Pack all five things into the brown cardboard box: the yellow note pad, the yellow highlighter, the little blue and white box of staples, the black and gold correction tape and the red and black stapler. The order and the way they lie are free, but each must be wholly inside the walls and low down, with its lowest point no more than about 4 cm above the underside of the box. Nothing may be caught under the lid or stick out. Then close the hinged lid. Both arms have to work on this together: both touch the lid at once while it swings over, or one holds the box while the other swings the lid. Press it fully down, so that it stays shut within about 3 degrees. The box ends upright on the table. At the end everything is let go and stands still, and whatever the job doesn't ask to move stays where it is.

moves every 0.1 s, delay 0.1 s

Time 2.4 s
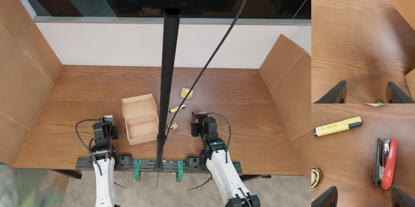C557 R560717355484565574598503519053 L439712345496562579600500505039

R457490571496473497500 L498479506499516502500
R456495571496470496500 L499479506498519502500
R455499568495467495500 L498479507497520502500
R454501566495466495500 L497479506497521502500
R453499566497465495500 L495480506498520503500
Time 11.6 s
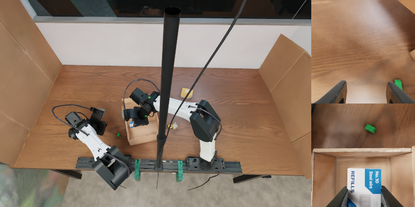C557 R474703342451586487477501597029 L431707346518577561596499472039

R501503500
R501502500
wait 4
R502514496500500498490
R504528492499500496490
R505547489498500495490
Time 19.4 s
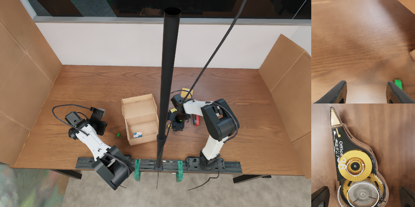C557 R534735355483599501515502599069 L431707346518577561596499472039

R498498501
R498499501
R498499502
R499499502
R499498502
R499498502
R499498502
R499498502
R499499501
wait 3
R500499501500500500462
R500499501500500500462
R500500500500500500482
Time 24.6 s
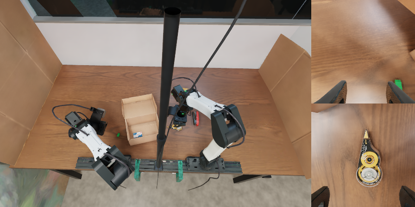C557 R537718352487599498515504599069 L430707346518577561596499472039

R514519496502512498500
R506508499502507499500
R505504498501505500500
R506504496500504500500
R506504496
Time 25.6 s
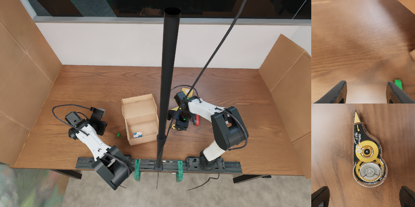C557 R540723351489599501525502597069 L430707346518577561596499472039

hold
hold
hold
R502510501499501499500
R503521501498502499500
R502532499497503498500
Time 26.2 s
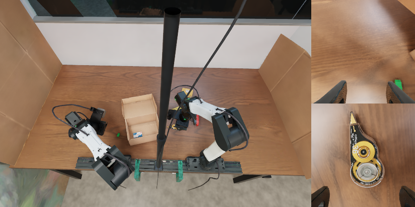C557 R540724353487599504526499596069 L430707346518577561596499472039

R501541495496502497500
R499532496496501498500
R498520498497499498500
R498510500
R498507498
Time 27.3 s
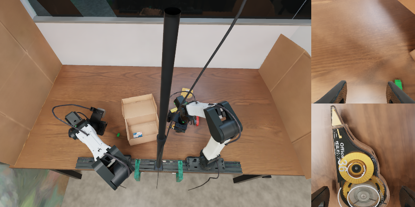C557 R540735353489599502529501596069 L430707346518577561596499472039

R498500500
R498499501
R499499502
R499499502
R499499502
R499499502
R499499502
R499499502
R499499502
R499499502
hold
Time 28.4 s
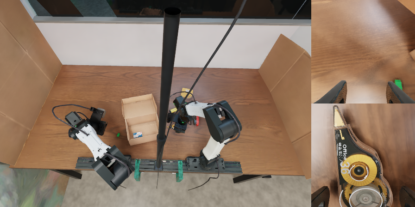C557 R540735353489599502528502596069 L430707346518577561596499472039

hold
hold
hold
R500500500500500500462
R500500500500500500462
R500500500500500500483
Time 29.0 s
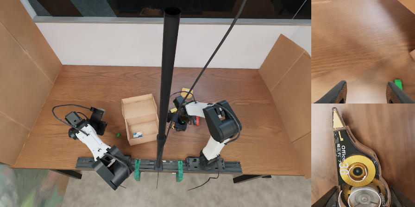C557 R540735353489599502528501596047 L430707346518577561596499472039

R500500500500500500485
R500500500500500500485
R500500500500500500485
R500489505502500501490
R500478510504500502490
R502462509502498503490
R504449506501496504490
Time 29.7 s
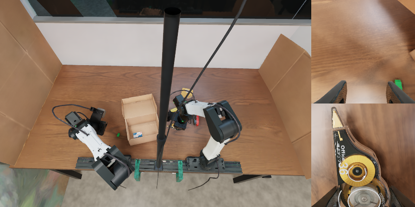C557 R540731353490599501527502596047 L430707346518577561596499472039

R503437504496488506490
R500431501491480506490
R478435497489472507490
R457443492487467507490
R438465484485467505490
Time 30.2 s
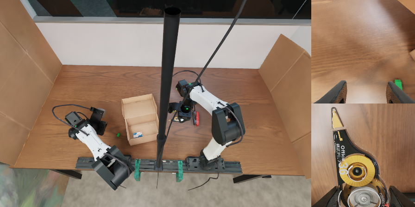C557 R537704353491598482502518598047 L430707346518577561596499472039

R427480480485470504490
R423494478489483503490
R422501477493494502490
R430504477495502501490
R439505479496506500490
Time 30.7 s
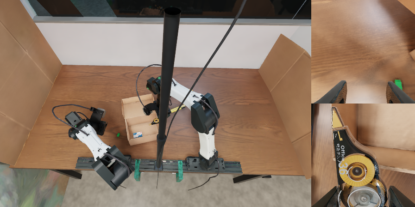C557 R504701347496595470472527592047 L430707346518577561596499472039

R462505486496507499490
R480504492497506498490
R492501496498505499490
R497500498498505499490
R500499498498504499490
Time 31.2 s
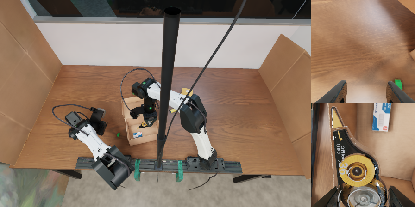C557 R494703344496595470475528592047 L430707346518577561596499472039

R500499498498503500490
R500500498498502500490
R500500497498502500490
R500500497
R500500498
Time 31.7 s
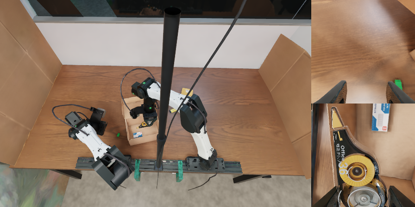C557 R494702344496595469476529593047 L430707346518577561596499472039

hold
hold
hold
hold
hold
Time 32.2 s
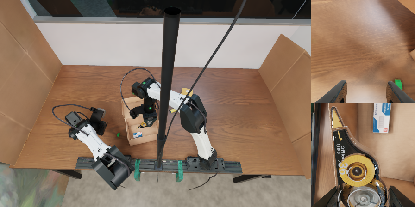C557 R494702343495595469477530593047 L430707346518577561596499472039

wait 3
R499505490499501499490
R496510480498502499490
R497533479497502498490
R498549483498502499490
R503556489498502498490
R507557492497502497490
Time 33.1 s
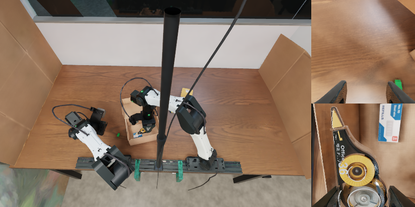C557 R492717339495594467479532593047 L430707346518577561596499472039

R506550493497501497490
R506542493498500497490
R504527495
R503518496
R503514496
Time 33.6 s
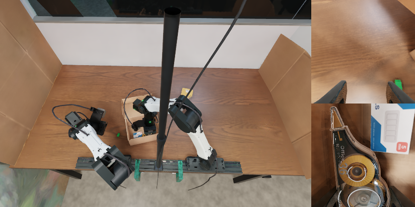C557 R493731337497594465480534592047 L430707346518577561596499472039

R503513496
R504512496500500499514
R504512496500500499514
R504510496500500498510
R504507497
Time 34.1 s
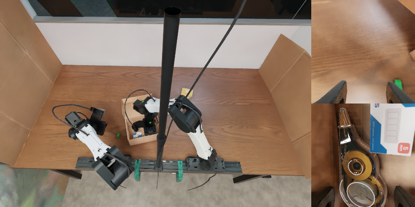C557 R493733337496594465480534592058 L430707346518577561596499472039

R504507497
R503507497
R497488502502500501500
R490470508504500504500
R489451509505499505500
R489436510507498506500
R501424520510496508500
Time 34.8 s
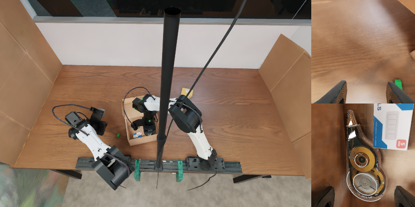C557 R493724337498593463481536592059 L430707346518577561596499472039

R510418531514495509500
R525427543515493509486
R536438553515493509486
R547458558515491509493
R551472560515489508500
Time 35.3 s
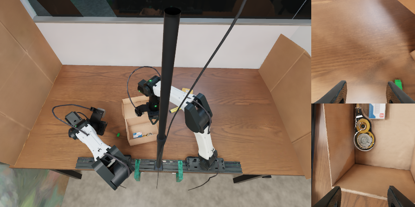C557 R503700351491596472477525594046 L430707346518577561596499472039

R557495556512488506500
R559513553510487505500
R558526549508486505500
R556533545506486505500
R549540542505486506500
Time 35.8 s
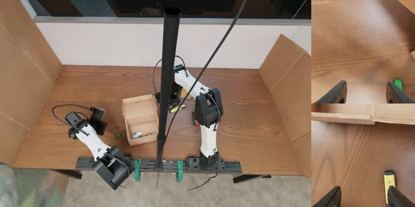C557 R526704374484597482469513594046 L430707346518577561596499472039

R545548538504487506500
R535549527503488506500
R526547519502489506500
R514530511502491504500
R507516508503494501500
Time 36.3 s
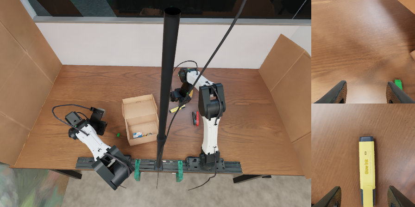C557 R540722387478596484459505591046 L430707346518577561596499472039

R503505505503496500500
R502503502502497500500
R503503501
R503503501
R503503501
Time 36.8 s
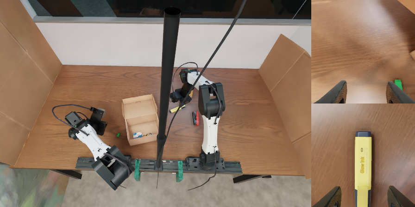C557 R540723388478596486457503590046 L430707346518577561596499472039

R503503501
R503503500
R503503499
R503502499
R503502500
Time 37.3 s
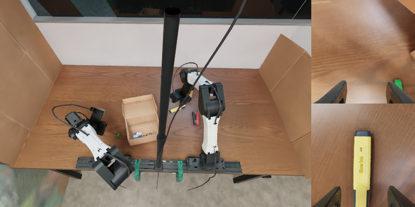C557 R541723388478597486455502589046 L430707346518577561596499472039

R502501500
hold
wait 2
R498510496499502499500
R495519492
R493529489498503499500
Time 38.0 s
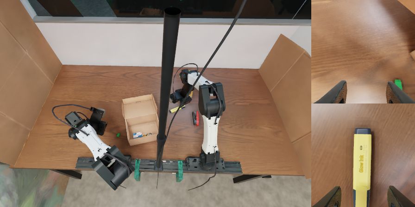C557 R541726388478597487456502590046 L430707346518577561596499472039

R491534489497503499500
R492525494498502500500
R494513498499501500500
R495502501
R495499501
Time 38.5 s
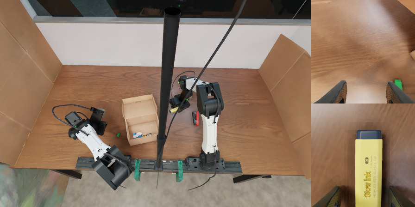C557 R541736386478597487458503591046 L430707346518577561596499472039

R496499500
R496499500
R495499500
R496499500
R496499500
R497499500
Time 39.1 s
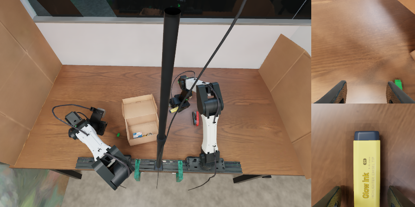C557 R540736386478597487458503591046 L430707346518577561596499472039

R498499501
R498499501
R498499501
R498499501500500500463
R498499501500500500463
R499499501501500500484
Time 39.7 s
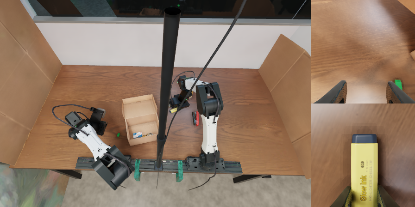C557 R539736386478597487458503591023 L430707346518577561596499472039

R501499502501500500487
R501499501500500500487
R501499501500500500487
R500487506502500501490
R499476510504500501490
